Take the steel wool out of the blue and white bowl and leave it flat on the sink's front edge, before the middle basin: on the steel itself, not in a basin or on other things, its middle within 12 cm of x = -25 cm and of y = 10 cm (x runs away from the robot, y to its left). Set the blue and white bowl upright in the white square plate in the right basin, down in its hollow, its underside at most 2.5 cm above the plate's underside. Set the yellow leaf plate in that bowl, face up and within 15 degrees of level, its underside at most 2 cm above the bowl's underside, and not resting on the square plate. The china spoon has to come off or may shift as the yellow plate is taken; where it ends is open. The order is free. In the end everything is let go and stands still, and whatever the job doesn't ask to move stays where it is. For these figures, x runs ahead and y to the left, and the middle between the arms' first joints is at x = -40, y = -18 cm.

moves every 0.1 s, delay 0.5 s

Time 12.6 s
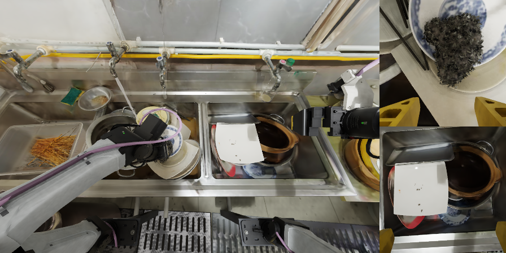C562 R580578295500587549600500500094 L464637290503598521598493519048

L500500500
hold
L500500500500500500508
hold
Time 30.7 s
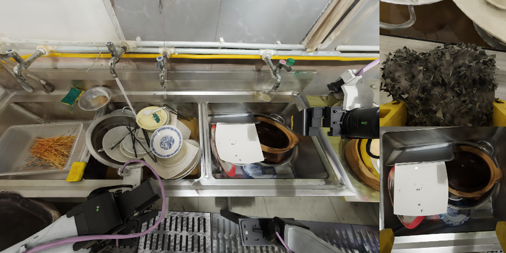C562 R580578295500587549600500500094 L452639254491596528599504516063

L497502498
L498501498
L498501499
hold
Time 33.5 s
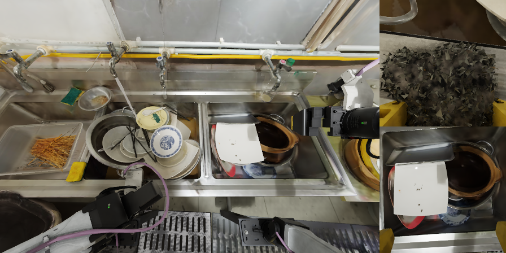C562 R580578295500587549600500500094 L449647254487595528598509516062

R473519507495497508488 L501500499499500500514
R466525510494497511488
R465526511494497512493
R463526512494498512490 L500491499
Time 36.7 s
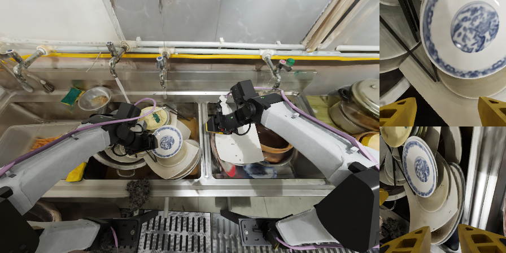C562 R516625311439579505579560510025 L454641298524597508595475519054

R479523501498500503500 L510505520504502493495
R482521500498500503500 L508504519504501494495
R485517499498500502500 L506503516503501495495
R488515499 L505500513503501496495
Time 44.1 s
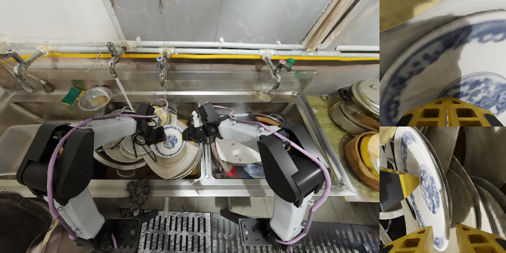C562 R490652313430572500571570510021 L466662315539592508590460517000

R498502505 L501508497
R499500505 L501508497
R499499504 L501508497
R499499503 L501508497
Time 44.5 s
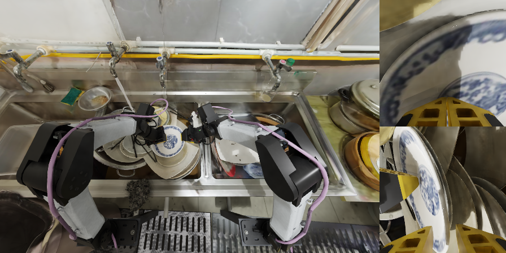C562 R490652313430571500571570510021 L466662315539592508590460517000

L501507497
L501507497
L501508497
L501508497
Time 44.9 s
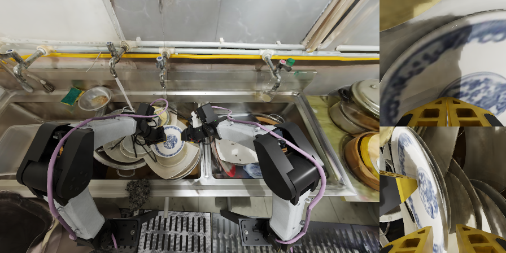C562 R489653313430571500571570510021 L466662315539592508590460517000

L501508497
L501507497
R500500499500500500480 L501508497
R501500500500500500480 L501507497
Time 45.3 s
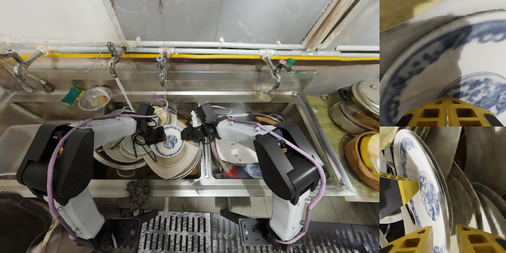C562 R489653314430571501571570510021 L466662315539592508590460517000

R501500500500500500494 L501508497
L501508497
L501508497
L501508497
L501508497
L501508497
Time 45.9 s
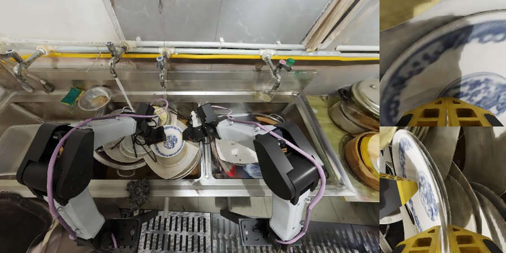C562 R489653314430572501571569510005 L466662315539592508590460517000

L501508497
L501508497
L501508497
L501508497
L501508497
L501508497
L501508497
L501508497
L501508497
L501508497
L501508497
L497496497
L493484497
L484473498500498499514
L475462500501495497506
L477461502503495496500
R500494499498500502496 L471460504505491493500
R501488498495501505496 L469465502505489491505
R501487498494501505496 L471473498504489491505
R503477497492501507496 L468473500505487489507
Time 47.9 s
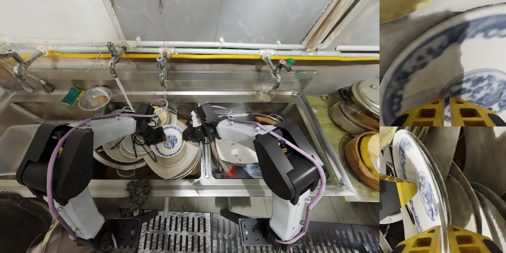C562 R489653314430572501571569510005 L464661314539592506590461519007

R505468497490502508497 L469471503506486488505
R504465498491502508497 L474472504506488489500
R510454500495502510497 L474473507507487489505
R516444502498501511497 L475475508508486488505
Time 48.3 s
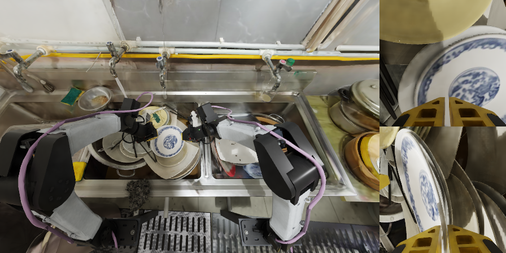C562 R489652314429570500570571510005 L455653317542590514586456527004

R516441503501501511497 L478478506507487489500
R523446501502500511497 L479481510508487489505
R528456496502499510497 L483483513509487489505
R532464491501499508497 L484485514509487489500
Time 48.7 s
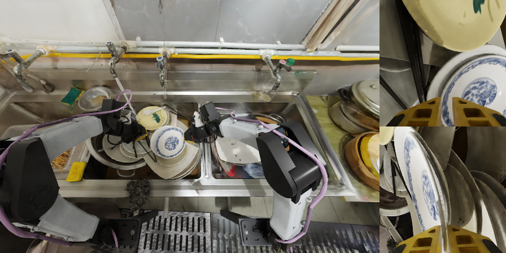C562 R491651312427568494568573501005 L444649318546586523577449538010

R538472490501500507497 L484489515509487489505
R539474491502500507497 L485491517509487489505
R539475491503499507497 L487494517508487490500
R524475492504498507497 L492496512506490492500
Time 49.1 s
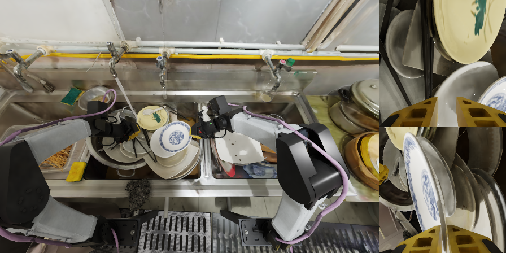C562 R499641315424564497564576497005 L436647320549581533566441546017

R524475491504498507497 L494497509505492493500
R527476490503498507497 L494497508504494494500
R534476489503499507497 L493498508504494494500
R525477491502499507497 L494498505504495495500
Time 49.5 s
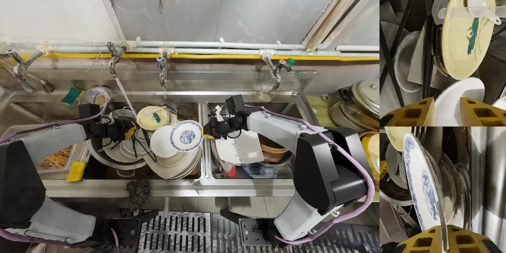C562 R513639314423564500564577493005 L430646324550574544554433551022

R526477491502499507497 L496496502503497496500
R527477490503499507497 L498495500503499497500
R532476489502499508497 L498494500503499497500
R524476492502500507497 L498495499502500498500
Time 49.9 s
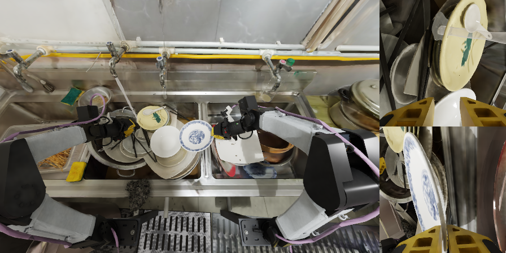C562 R524639313423563502563577493005 L429647327550571550546429553022

R525476493503500507497 L498496498
R527476494503500507497 L499496498
R532477494503500507497 L500496498
R524479495501500508497 L501496499
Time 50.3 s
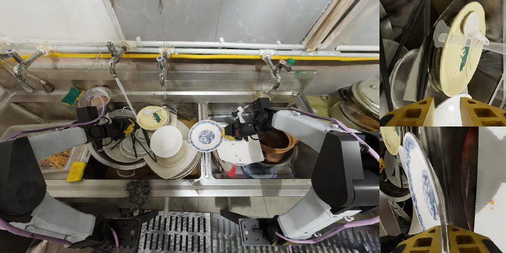C562 R536639313423563504563577492005 L428648329550569553543428554022

R525482494500500508497 L500496500
R526486491498500508497 L500496501
R531487489497501508497 L499495501
R523486491498502508497 L499495502
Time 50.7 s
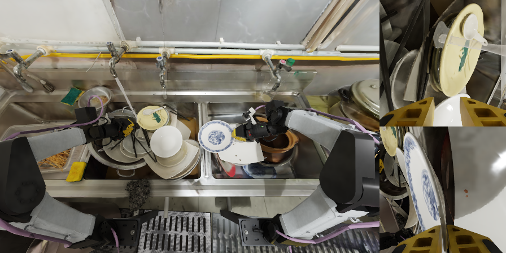C562 R547638312423563507563577492005 L427648328550568553542427554022

R524488491498502507497 L499496501
R524491490497501507497 L499497501
R525493491496501507497 L500498501
R520502490496501506497
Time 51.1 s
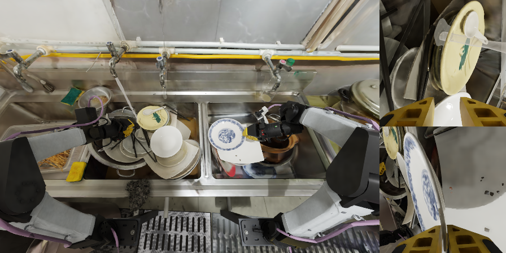C562 R559636312422562510562578493005 L428648328551568553541426554022

R512506490496500506497
R503508490496499506497
R499506491495499506497
R498503493496500505497
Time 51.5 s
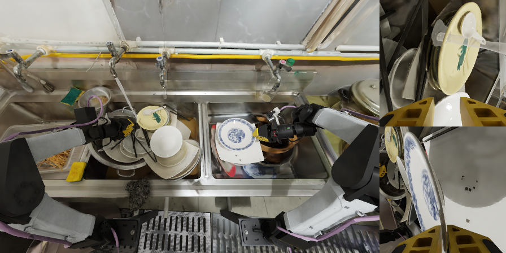C562 R570637312422561513560579493005 L427647328551567554542426553022

R497501494496500504497
R498501494497500504497
R498502493496501505497
R498503493495501505497
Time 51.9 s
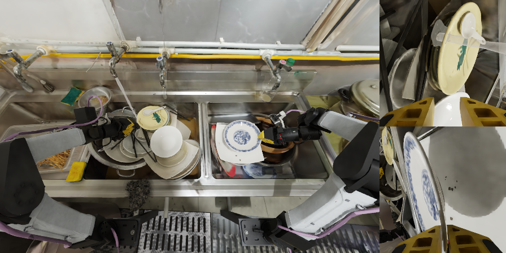C562 R576642311421560514559580492005 L427647328551567554542426553022

R497503493495501505497
R496501492495501505497
R496498492495501505497
R495495492495501506497
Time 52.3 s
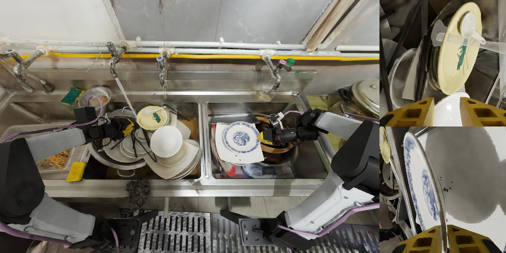C562 R576644311421560514560580493005 L427647328551567554542426553022

R495494491495501506497
R494494491495501506497
R494493492494501506497
R494493492494501506497
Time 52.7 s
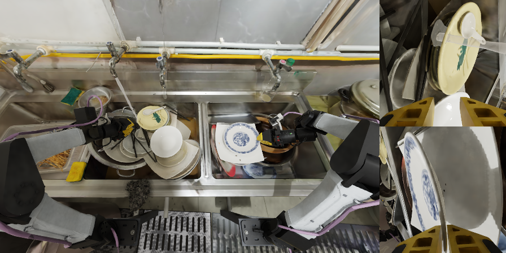C562 R577647312422560514560580493005 L427647328551567554542426553022

R494494493495501505497
R495494495496501504497
R497495498498501503497
R497495499499501503497
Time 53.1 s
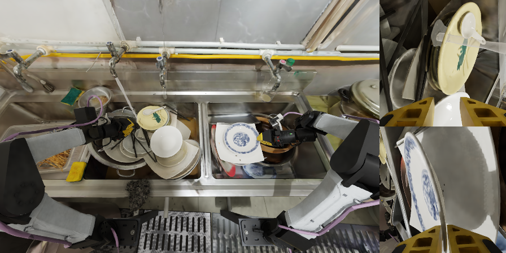C562 R577647311422560514560580494005 L427647328551567554542426553022

R499497501
R499498501
hold
hold
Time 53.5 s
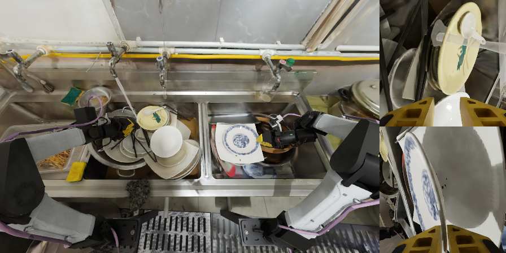C562 R576647309420559511558581490005 L427647328551567554542426553022

hold
hold
R502507502 L503507505501500501500
R502514503 L507514509502500502500
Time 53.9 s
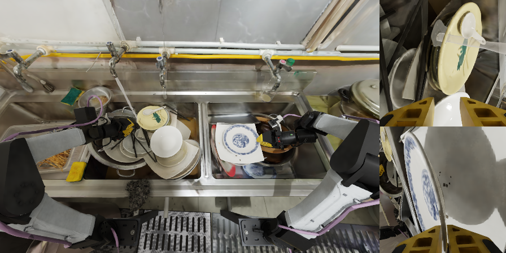C562 R576646309419557511556582489005 L427647328551567554542426553022

R502519504 L509521512503500503500
R503520505 L511527511
R503516505502500498497 L509531508499499501500
R503512505503500498497 L506528505
R503510504503500498497 L505524505
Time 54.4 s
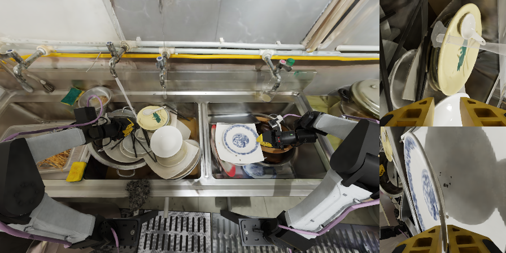C562 R576646309418557511555582488005 L427646329550567555543426552022

R502510503 L505521504
R501509501 L504519502497498499500
R501508501 L504518502497499499500
R501508500 L504517503
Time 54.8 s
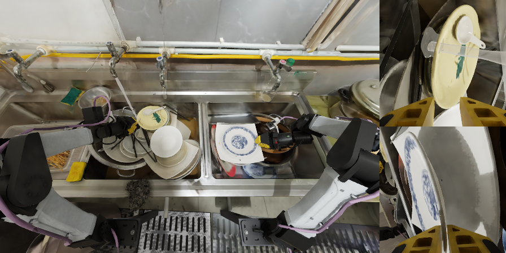C562 R576651309418556511555583488005 L430650333549566557546425548022

R501509501 L505519504497499499500
R501509500 L505518504497499499500
R501508500 L503516502497499499500
R501508500 L501514501498499499500
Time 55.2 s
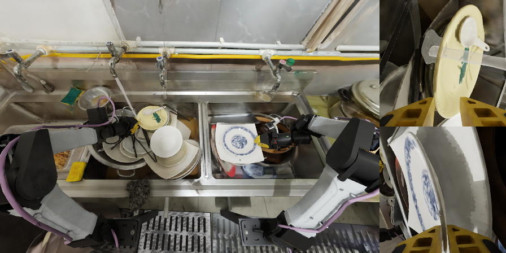C562 R576653310419557512556582489005 L432653334548566557546425548022

R500508500 L501513500498498499500
R500508500 L501513500497499499500
R500508500 L501514498497499499500
R500508500 L501513497496499499500
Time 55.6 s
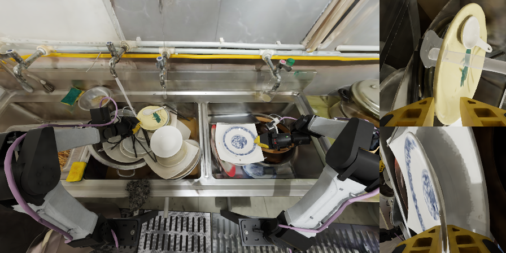C562 R576653310418556512555583489005 L433655336548566557546425548022

R501508500 L501507498
R501508500 L501502499
R502508500
R502508500
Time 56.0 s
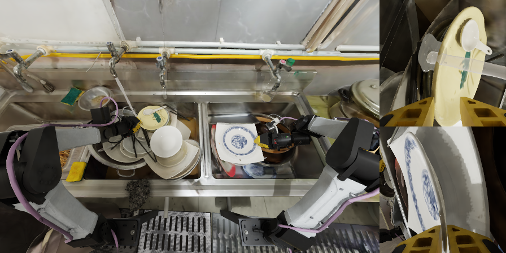C562 R576653310418556513555583489005 L433655336548566558546425548022

R502507499
R502507499
R502506499
R502506499
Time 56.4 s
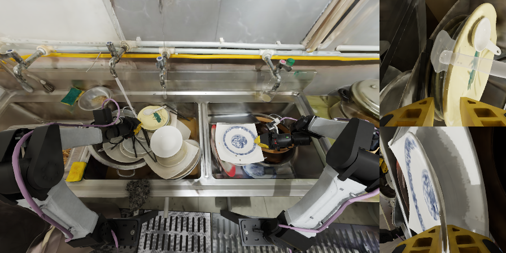C562 R577653310418555513554583488005 L433658336548567556545426550022

R502506499
R502506499
R502506499
R502506499
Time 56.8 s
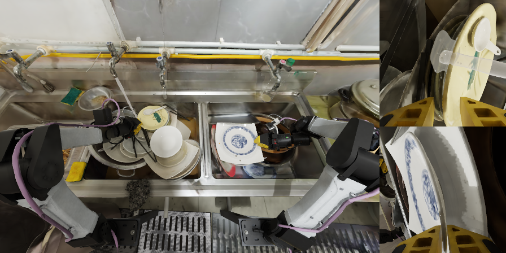C562 R577653310418555514554583488005 L433658336548567556545426550022

R502506499
R502506499
R502506499
R502506499
R502505499500498498514 L501502501
R502504499500498498510 L502503502
R502504499500498497507 L502503502
R503508498500497495500 L502502503
R511508497500497495500 L500501503
R518507496500497495500 L500500503
R525502494500497494508 L500500503501500500478
R530498493501498493508 L500500503501500500478
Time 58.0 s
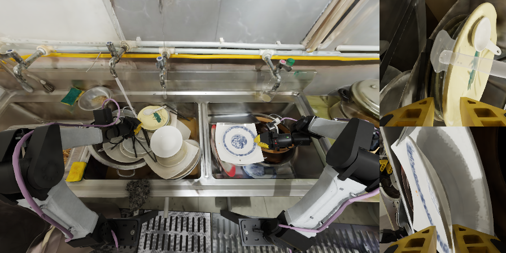C562 R576652311416553515551585488014 L434658336548567556545426550023

R534486490502499491519 L500500503501500500491
R534474487501500491515 L499500503
R527470489501499491509 L499500503501500500496
R528466489501499490516 L499500503501500500496
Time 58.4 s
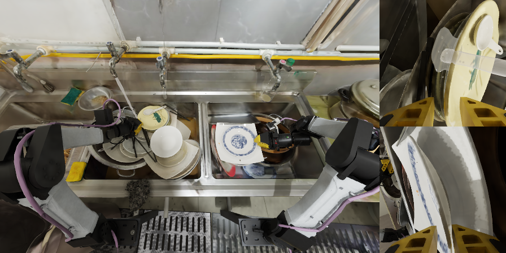C562 R577652311416552515550586487014 L434659336548568556545426550016

R524460490501500492515 L499500503
R520457491502500493508 L499499503
R516458491501500494500 L499499503
R512461492501500496500 L499499502
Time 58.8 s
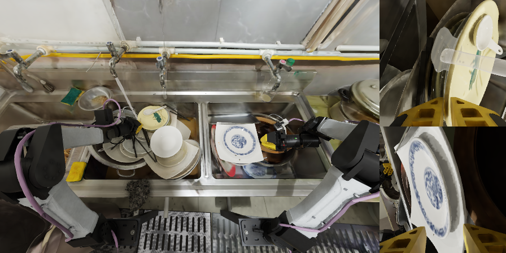C562 R584651310417553518551585487034 L434659336548567556545426550006

R509463493500500496508 L498499503
R507465492500500497508 L498499502
R507465492500500497500 L499499502
R507465493501500497500 L499499502
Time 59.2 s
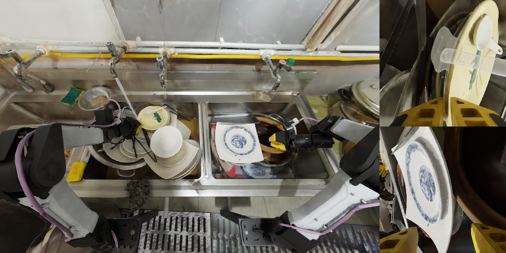C562 R593647308422559520558581488049 L434659336549567556545426550006

R507465494501500497500 L499499502
R507465494501500497500 L499499502
R505466494501500497500 L499499502
R503469494501499497500 L499499502
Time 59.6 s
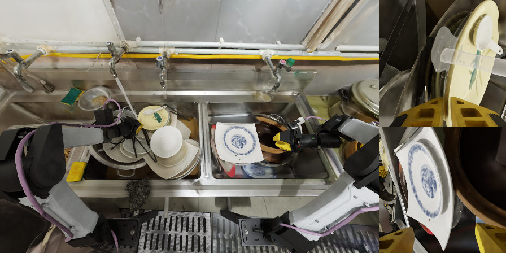C562 R595644307423560521559580487056 L434659336549567556545426550006

R501471494 L499499502
R501472494 L499499502
R501472495 L499499502
R501472495 L499499502
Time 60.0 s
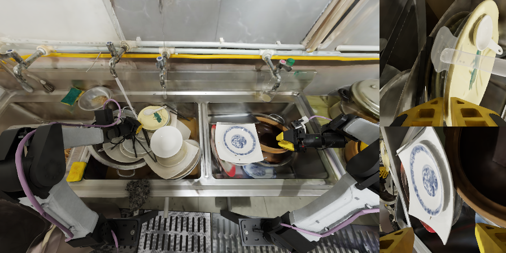C562 R597642307424561522560579487056 L434659336549567556545426550006

R500475495 L499499502
R499482495 L499499502
R498492496 L499499502
R498500497 L499499502
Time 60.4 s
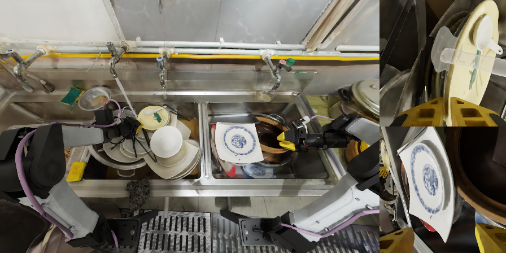C562 R598641307424561522560579488056 L434659336549567556545426550006

R499503499 L499499502
R500503500 L499499502
R500503500 L499499502
R500503500 L499499502
